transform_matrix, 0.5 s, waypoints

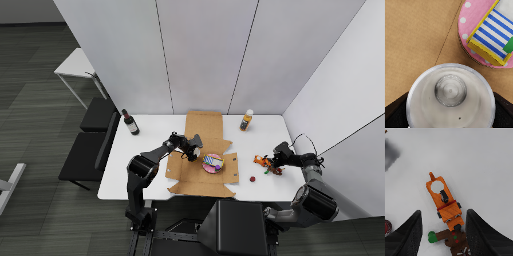R 303 -371 142, 44 31 -84, 57 -82 0, 41. L 348 65 85, 12 -35 -93, -94 -33 0, 72. Camera -83 47 1022, 55 3 -84, 3 -100 -1
right matrix: 0.691 0.572 0.442 0.303 0.483 -0.820 0.306 -0.371 0.537 0.002 -0.843 0.142; gripper: 0.041
left matrix: 0.313 -0.942 0.118 0.348 -0.877 -0.335 -0.346 0.065 0.365 0.005 -0.931 0.085; gripper: 0.072

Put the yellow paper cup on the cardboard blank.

right matrix: 0.692 0.571 0.442 0.306 0.483 -0.821 0.304 -0.369 0.537 0.003 -0.844 0.134
left matrix: 0.314 -0.942 0.116 0.345 -0.877 -0.335 -0.345 0.066 0.364 0.007 -0.931 0.098; gripper: 0.088
